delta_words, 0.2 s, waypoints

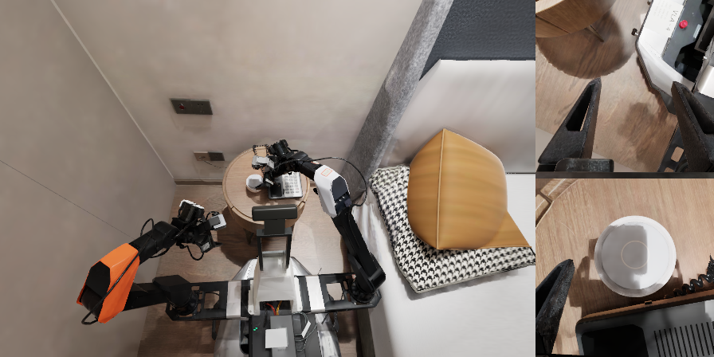R -41 898 521, -68 73 11, 15 -1 99, 100. L -186 872 256, 46 87 20, 39 0 -92, 55. Camera 1119, 0 87 50, 100 0 0

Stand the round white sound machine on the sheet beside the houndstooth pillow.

R left 8 down 20 near 1 tipright 1 open 1 L right 0 tipaway 0 open 1
